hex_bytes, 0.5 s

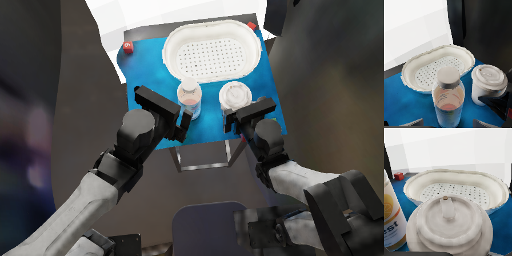R 114 766 304, -36 25 90, 93 3 36, 66. L -49 662 256, 46 37 80, 86 1 -50, 74. Camera 819, -1 95 30, 100 1 0

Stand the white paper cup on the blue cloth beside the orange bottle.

79A8047847FB725805000800800800800800800000
